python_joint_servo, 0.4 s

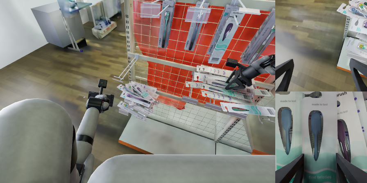R joints -28 51 -12 -73 -4 16 -80, 567 -397 829, 17 42 -89, 88 -47 -5, 46. L joints 5 14 -1 -98 0 41 0, 598 272 695, 75 12 -66, -3 -98 -21, 89. Torso joints 707. Base. Camera 62 60 1305, 69 0 -72, 1 -100 0
right.servo_j([-0.492, 0.887, -0.205, -1.281, -0.068, 0.271, -1.389])
right.gripper.move(0.046)
left.servo_j([0.082, 0.248, -0.014, -1.702, 0.002, 0.709, 0.001])
left.gripper.move(0.089)
torso.move(0.707)
base.move(0.000, 0.000, 0.000)

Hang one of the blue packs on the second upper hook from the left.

right.servo_j([-0.485, 0.914, -0.206, -1.334, -0.035, 0.293, -1.388])
right.gripper.move(0.041)
